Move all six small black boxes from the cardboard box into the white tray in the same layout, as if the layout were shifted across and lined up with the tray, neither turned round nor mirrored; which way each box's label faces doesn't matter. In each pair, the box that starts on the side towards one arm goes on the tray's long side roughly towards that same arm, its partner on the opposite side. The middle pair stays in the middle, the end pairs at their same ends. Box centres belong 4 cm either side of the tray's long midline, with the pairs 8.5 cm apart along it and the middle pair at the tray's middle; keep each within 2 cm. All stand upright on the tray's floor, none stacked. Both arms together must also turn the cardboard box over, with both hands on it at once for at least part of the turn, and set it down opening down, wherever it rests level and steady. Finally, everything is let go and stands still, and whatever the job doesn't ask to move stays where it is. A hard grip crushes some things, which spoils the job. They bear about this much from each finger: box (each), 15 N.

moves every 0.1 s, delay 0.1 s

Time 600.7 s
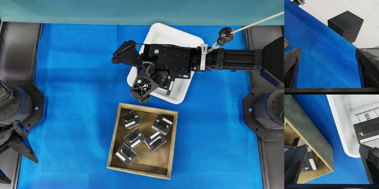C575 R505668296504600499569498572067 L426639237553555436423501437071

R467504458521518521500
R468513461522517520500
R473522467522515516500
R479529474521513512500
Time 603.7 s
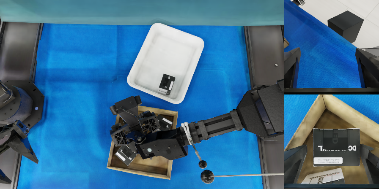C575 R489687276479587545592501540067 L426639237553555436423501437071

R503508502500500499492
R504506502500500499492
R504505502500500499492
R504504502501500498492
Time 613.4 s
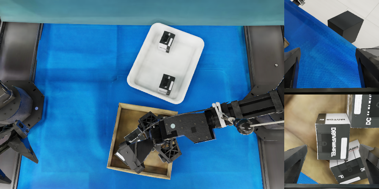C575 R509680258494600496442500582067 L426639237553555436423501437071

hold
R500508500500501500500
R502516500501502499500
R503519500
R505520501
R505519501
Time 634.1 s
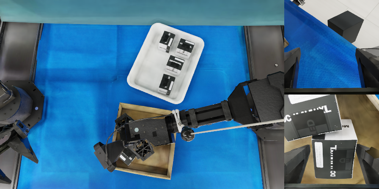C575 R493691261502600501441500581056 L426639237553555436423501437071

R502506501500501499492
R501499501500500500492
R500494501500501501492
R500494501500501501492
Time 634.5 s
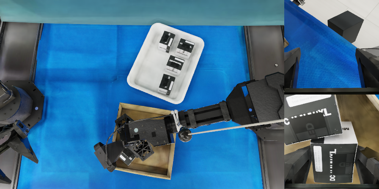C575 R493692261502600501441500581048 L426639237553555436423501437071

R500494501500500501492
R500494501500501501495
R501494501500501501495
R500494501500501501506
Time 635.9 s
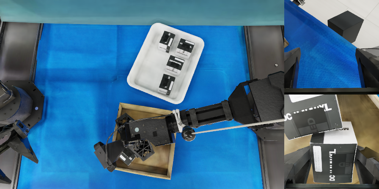C575 R493687261503600501442501581047 L426639237553555436423501437071

R494440505500504502500
R504446529500513502500
R513456552500520501500
R518478573500525500500
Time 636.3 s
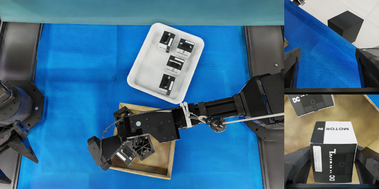C575 R494669267501600501452500588047 L426639237553555436423501437071

R521496581500527499500
R520506579500526499500
R519507576500526500500
R518507575500526500500
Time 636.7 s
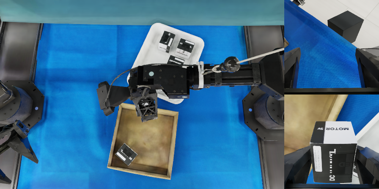C575 R501667295501600500484500599047 L426639237553555436423501437071

R518507576500525499500
R518507575500525499500
R518506575499525499500
R517512568499523499500
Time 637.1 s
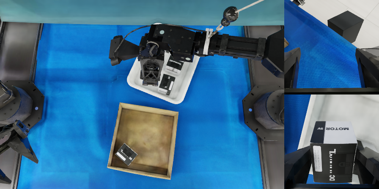C575 R508668321501600500515500599047 L426639237553555436423501437071

R514518562500522499500
R507534541500517499500
R502544524500512500500
R500547509499505499500
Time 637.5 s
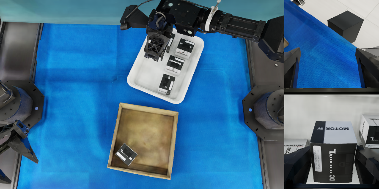C575 R512674338500600501538499593047 L426639237553555436423501437071

R501546503499502498500
R501538500
R502532500
R502524501
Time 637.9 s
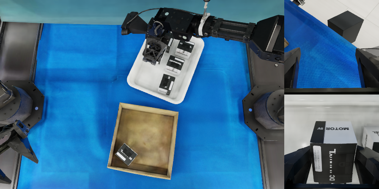C575 R511684339499600501539499592047 L426639237553555436423501437071

R503519500
R502514500499500498514
R503512500498500498514
R503512499498500498510
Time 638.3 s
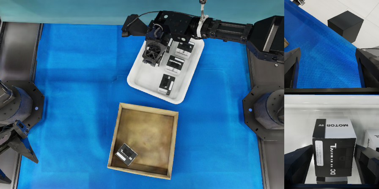C575 R511686339499600501539500592059 L426639237553555436423501437071

R503512500
R503512501
R502509501
R501505500
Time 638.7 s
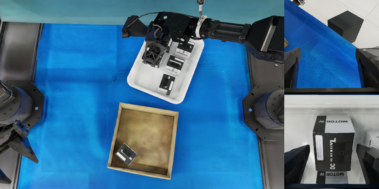C575 R512688339501600500539500592060 L426639237553555436423501437071

R500502500
hold
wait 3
R497488501
R495476502
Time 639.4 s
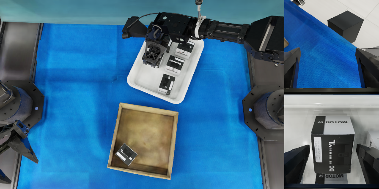C575 R512689339501600499539500592060 L426639237553555436423501437071

R491462494
R488454486
R485451463502503502500
R483452444502504502500
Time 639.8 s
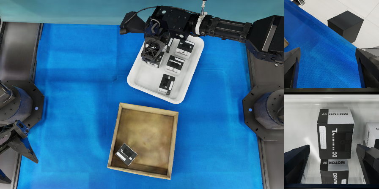C575 R511679335504600498542500591060 L426639237553555436423501437071

R480460430502503502500
R479467427501503503500
R478475428501504503500
R478481429501505503500
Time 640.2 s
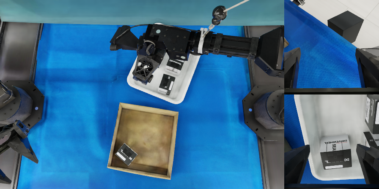C575 R504670311503600499548499588060 L426639237553555436423501437071

R477485428501505503500
R477489427501505502500
R477494427501505501500
R478496427500504501500
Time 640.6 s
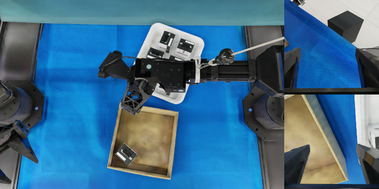C575 R497667286502600499555500583060 L426639237553555436423501437071

R478499429500504501500
R479501430500505501500
R481510439501505501500
R484517447500504501500
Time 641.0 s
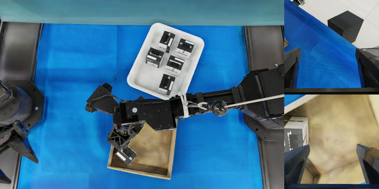C575 R489669262502600499561500579060 L426639237553555436423501437071

R487521460500503501500
R489522470500503502500
R491517478500502502500
R493513483501502502500
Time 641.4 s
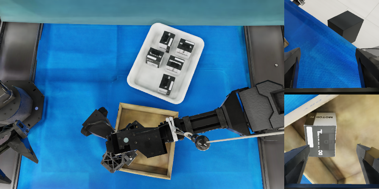C575 R486679251502600499564499577060 L426639237553555436423501437071

R496505488
R497499492
R497495495
R497494497
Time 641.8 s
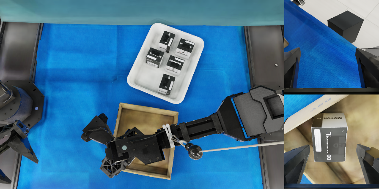C575 R486681249502600500565499576060 L426639237553555436423501437071

R498494497
R498494497
R498494497
R499495497
R499496499
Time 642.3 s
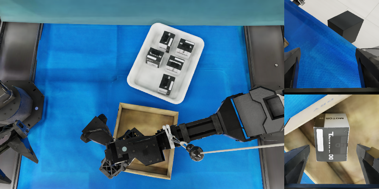C575 R485681248501600500565499576060 L426639237553555436423501437071

R500497500
R500498500
hold
hold
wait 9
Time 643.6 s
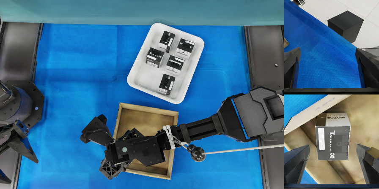C575 R485680248500600500565500576060 L426639237553555436423501437071

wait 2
R502508499
R504517499500500498500
R503518498
R502517499
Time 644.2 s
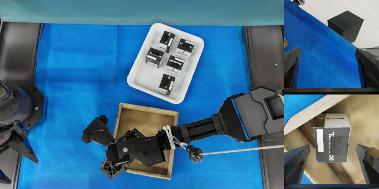C575 R485682248500600500565500576060 L426639237553555436423501437071

R502519499
R502521499
R502522499
R503523499
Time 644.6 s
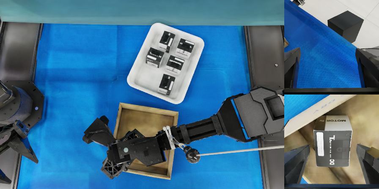C575 R485685248499600500565501576060 L426639237553555436423501437071

R502522499500500497495
R502521499500500497495
R502519499501500497492
R502517500501500498492
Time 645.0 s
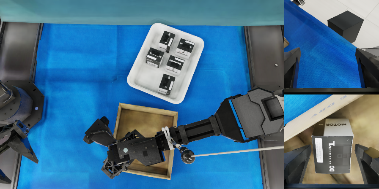C575 R485688248500600500565500576054 L426639237553555436423501437071

R501509500500500499492
R500502499500500500492
R501502499500500499492
R501502499500500499492
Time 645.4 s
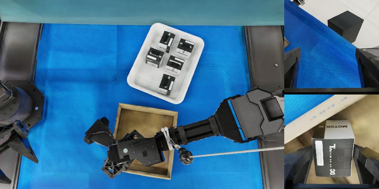C575 R485689248499600500565501576047 L426639237553555436423501437071

R500502499500500499495
R500502499500500499495
R500502499500500499506
R499502499
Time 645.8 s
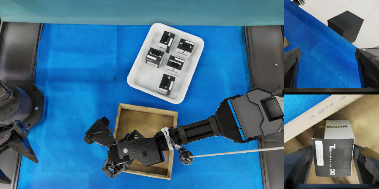C575 R485689248500600500565500576047 L426639237553555436423501437071

R499503499
R499504500
R500504501
hold
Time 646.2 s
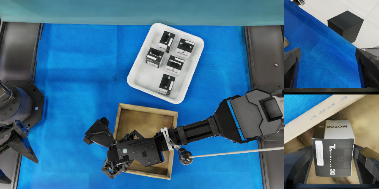C575 R485689248500600500565500576047 L426639237553555436423501437071

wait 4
R497487499
R494473498
R495453501
R497443504500499501500
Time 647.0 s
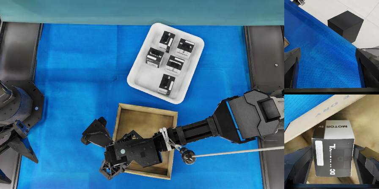C575 R484682247501600500565499576047 L426639237553555436423501437071

R507445526500496501500
R515448548500494502500
R520462570499495502500
R522477581500496502500
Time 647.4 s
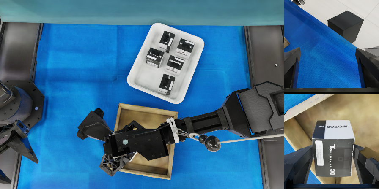C575 R488668258502600500558499582047 L426639237553555436423501437071

R522490582500495501500
R523494578500494501500
R523494577500494501500
R523495577500494501500
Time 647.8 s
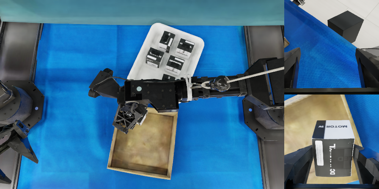C575 R495667286502600499550500586047 L426639237553555436423501437071

R522495575500494500500
R522495574500495500500
R519508563500495501500
R517520552500496501500
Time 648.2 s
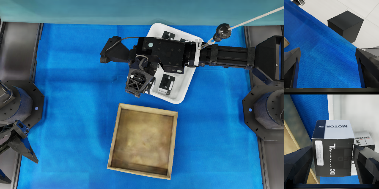C575 R502668311502600499543500590047 L426639237553555436423501437071

R511531530500497501500
R506538514500497500500
R504540503
R504538501
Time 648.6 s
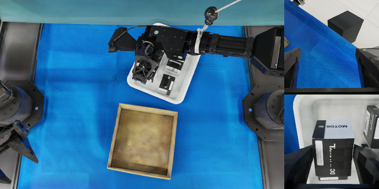C575 R504678319501600500539500592047 L426639237553555436423501437071

R504530500
R504524500
R504516501
R504511500
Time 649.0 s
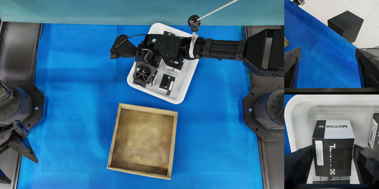C575 R504686319501600500539500592047 L426639237553555436423501437071

R505507500500500499515
R505504500500500499515
R504503500500500499510
R504502500
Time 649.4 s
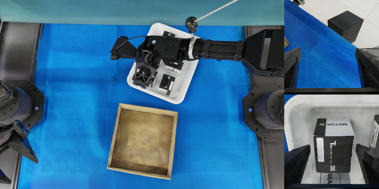C575 R504687319501600500539500592060 L426639237553555436423501437071

R504502500
R503502500
hold
hold
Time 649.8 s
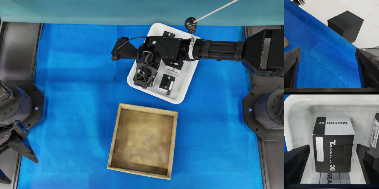C575 R505688319502600499539500592060 L426639237553555436423501437071

hold
R498488501 L506508503501498501500
R495477502 L512518507502497502500
R496463494 L520538512506490505500
R499454487501500504500 L524551516508483509500
R509454467504497512495 L527562518511480512474
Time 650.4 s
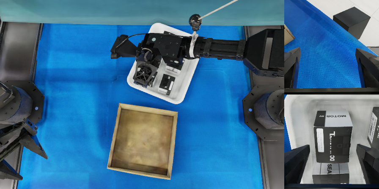C575 R505680318503600499540500592060 L432649240557561445430500428071

R518459449507494519495 L532567522513478513474
R524469437509492523492 L544557530513477514485
R525476434509491524492 L552545537512477515500
R525486434508492523492 L558524539509476515500
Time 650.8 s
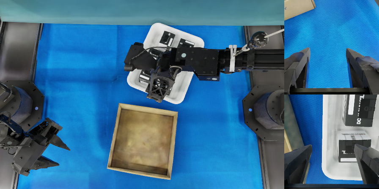C575 R513668298478597508533500594052 L445670250555578471453501412046

R526492435507492523492 L558511536506477514500
R525498436507491523495 L550508530504481512500
R524501437506490523500 L543509526503484511500
R522510442506490521500 L533509520502487509500
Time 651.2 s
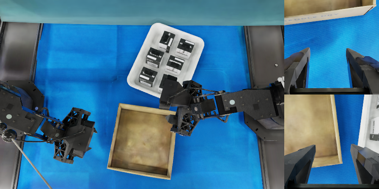C575 R522665276450586512527502596045 L463675261546588490476501403046

R519516448506490519500 L526508516501490507500
R515522458507490515500 L515503509501494503500
R512524466507491513500 L507498505
R509525476507493510500 L503495501
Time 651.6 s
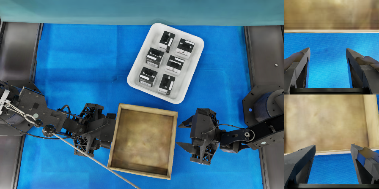C575 R528670260432572511520504598045 L469678264540591495484501401046

R507523482506493508500 L502495501
R504516490506495504500 L502495501
R502511497505497501500 L502495501
R500507500504498500500 L502495501
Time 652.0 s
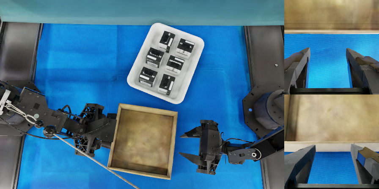C575 R530675255426566509515502599045 L469678264540591495485501401046

R500506501 L502495501
R501507501 L501496501
R501507501 L501497501
R501505501 L501498500
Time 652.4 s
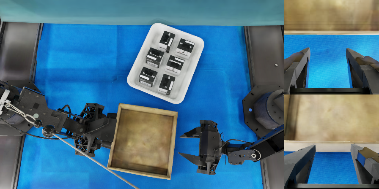C575 R530676255426566510514501599045 L469677265541591495485501401046

R501502500
hold
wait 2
R499514500 L501514499
R498527500 L503527500
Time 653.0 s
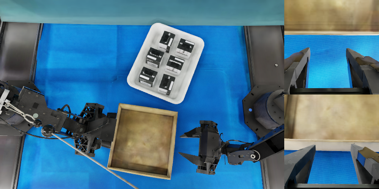C575 R530677255426566511514500599045 L470677264542590495485501401046

R497534501 L502538500
R496535501 L500542501
R493526502 L501535501
R491517504 L502526501
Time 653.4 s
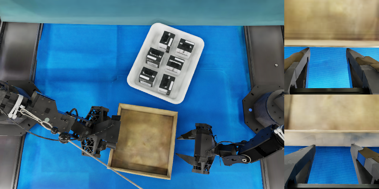C575 R529689254426567509513500599045 L473688264543590494485501401046

R489506507501501501500 L504515501500500501500
R488498507500503502500 L505507500499500500500
R488487505500503504500 L505495497500500498500
R489479504501502505500 L502487496
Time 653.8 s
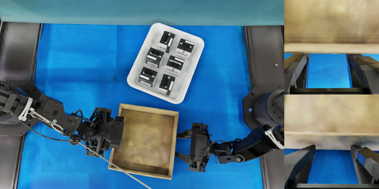C575 R527692256427567511514499599045 L474690264543590495486501401046

R487467504506500509500 L499474494505499497500
R486457504510498513500 L496464492508498495500
R487451508516497515500 L497458497515499491500
R489449514520497515500 L499455503521500489500
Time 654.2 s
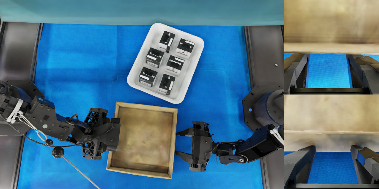C575 R525682257420558516510486599045 L472681263546589505490511401046

R493452520524497514500 L503457511525502487500
R496456522525497512500 L506459515526504485500
R498460522526496510500 L508462515526505484500
R499461520526496509500 L508463514526506483500
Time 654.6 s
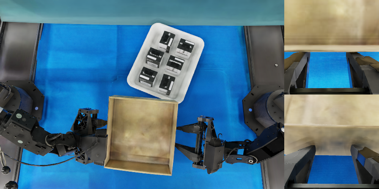C575 R525669263413541526507457590045 L472669268558576529492541409046

R498463517525496508500 L507467512527508484500
R498464513525495508500 L508469510527510484500
R498467509525494507500 L507471506528511484500
R498468506525494507500 L507471503528512484500
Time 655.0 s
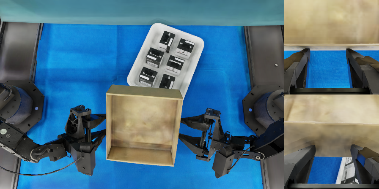C575 R526659268408526531504431572045 L473659272572554544495567426046

R497470502525493506500 L507474498528513486500
R497472500525493505500 L507477497529513487500
R497475497525492504500 L507479494529514488500
R497477494525492504500 L506480491529515489500
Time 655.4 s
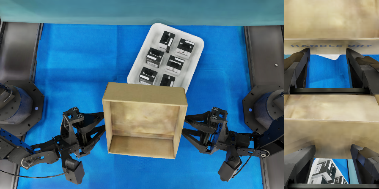C575 R526651268405513528502412547045 L473651272584529546497587451046

R496479492525492503500 L506482488530515491500
R496482491526492502500 L506484486531515492500
R496485491526492501500 L506486484531515494500
R495488492526493500500 L505488481531515496500
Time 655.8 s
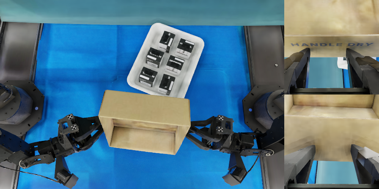C575 R526646263402503519500401515045 L474646269591509540499598482046

R494491494526494500500 L504491479530515498500
R494493496526495500500 L503495478530515499500
R494496496526495499500 L503499478531514501500
R493497497526496499500 L503503480531513502500
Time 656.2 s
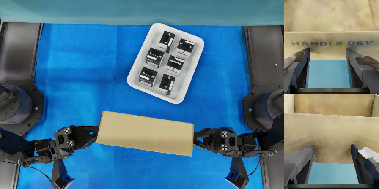C575 R527644257400500506499402480045 L475643263597497526499599516046

R492500498525496499500 L503506483530512503500
R492502499525497499500 L503510486530510504500
R492504501526497498500 L503513488530509506500
R491506502525497498500 L503516491530507507500
